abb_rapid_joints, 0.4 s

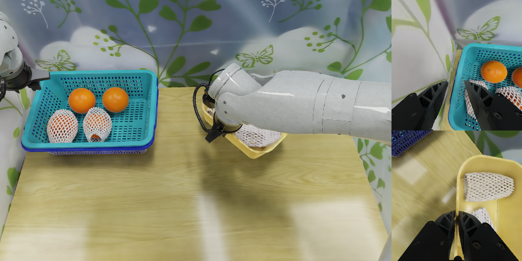R joints 17 -51 -33 -101 122 51 -31, 470 -143 112, 28 0 -96, 62 -76 19, 5. L joints -27 -56 53 -61 -148 48 34, 602 378 182, 32 25 -91, 14 -97 -22, 34. Camera 92 -27 772, 50 -5 -86, -10 -100 0
T_ROB_R: MoveAbsJ [16.9,-51.3,-32.6,-100.8,121.9,51.3,-31.5], vmax, fine, tool0;
T_ROB_R: g_MoveTo 4.6;
T_ROB_L: MoveAbsJ [-27.4,-56.0,53.5,-61.3,-148.3,47.7,34.1], vmax, fine, tool0;
T_ROB_L: g_MoveTo 33.9;

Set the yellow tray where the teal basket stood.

T_ROB_R: MoveAbsJ [19.6,-46.8,-37.3,-97.9,112.2,51.9,-20.2], vmax, fine, tool0;
T_ROB_R: g_MoveTo 0.0;
T_ROB_L: g_MoveTo 33.0;
